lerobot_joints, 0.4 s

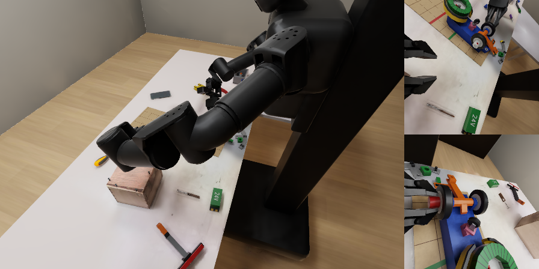R joints -13 -42 47 -101 -22 36 56, 246 -72 78, -28 74 -61, 86 -10 -50, 23. L joints -73 58 -105 -68 2 -60 -56, 338 276 177, -31 -45 -83, -52 82 -25, 33. Camera 57 743 851, 21 -65 -73, -95 -31 0
{"right_j1.pos": -13.3, "right_j2.pos": -42.3, "right_j3.pos": 47.5, "right_j4.pos": -100.7, "right_j5.pos": -22.2, "right_j6.pos": 36.5, "right_j7.pos": 56.0, "right_grip.pos": 22, "left_j1.pos": -73.5, "left_j2.pos": 58.2, "left_j3.pos": -104.9, "left_j4.pos": -67.9, "left_j5.pos": 2.2, "left_j6.pos": -60.0, "left_j7.pos": -55.8, "left_grip.pos": 31}

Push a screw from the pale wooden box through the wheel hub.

{"right_j1.pos": -13.3, "right_j2.pos": -42.3, "right_j3.pos": 47.5, "right_j4.pos": -100.7, "right_j5.pos": -22.2, "right_j6.pos": 36.5, "right_j7.pos": 56.0, "right_grip.pos": 0, "left_j1.pos": -78.9, "left_j2.pos": 60.1, "left_j3.pos": -101.4, "left_j4.pos": -70.8, "left_j5.pos": -13.1, "left_j6.pos": -64.5, "left_j7.pos": -55.3, "left_grip.pos": 31}
